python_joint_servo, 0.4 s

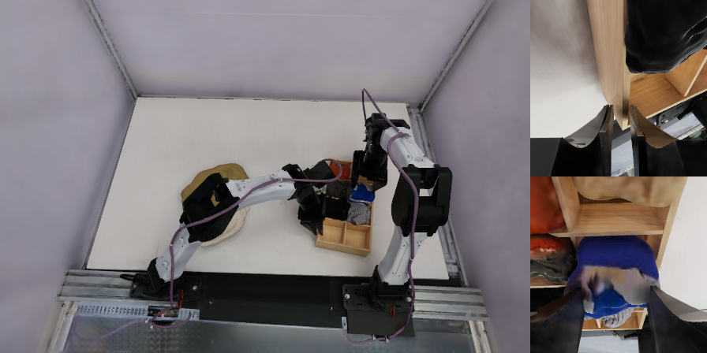R joints 3 111 87 -67 -1 13, 323 -280 82, -2 0 -100, -17 -99 0, 51. L joints -58 126 99 -43 18 -52, 191 -139 53, -9 -43 -90, -14 -89 44, 11. Camera -168 7 973, 50 3 -87, 5 -100 0
right.servo_j([0.044, 1.942, 1.521, -1.173, -0.010, 0.221])
right.gripper.move(0.051)
left.servo_j([-1.005, 2.206, 1.734, -0.757, 0.317, -0.899])
left.gripper.move(0.011)

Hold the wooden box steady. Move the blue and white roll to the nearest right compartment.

right.servo_j([0.044, 1.916, 1.782, -1.498, -0.010, 0.221])
right.gripper.move(0.010)
left.servo_j([-1.005, 2.202, 1.728, -0.758, 0.306, -0.897])
left.gripper.move(0.005)
